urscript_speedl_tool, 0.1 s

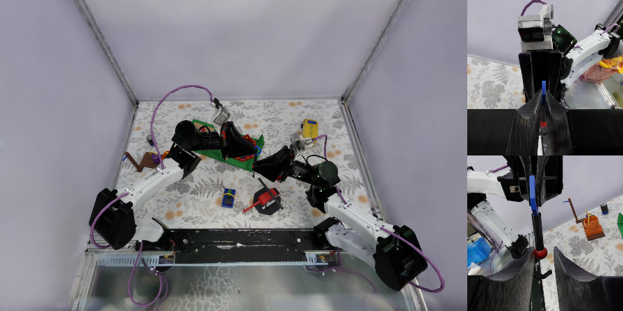R 65 657 350, -93 -26 25, 12 43 90, 25. L 49 593 373, 99 -15 -7, -12 -37 -92, 4. Camera 965, -2 86 51, 100 2 0

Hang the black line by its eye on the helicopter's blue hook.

speedl(in_tool([0.025, -0.005, 0.018, 0.03, -0.14, -0.08]), a=5) # right
rq_move(176) # right
speedl(in_tool([0.000, 0.000, 0.000, 0.00, 0.00, 0.00]), a=5) # left
rq_move(255) # left
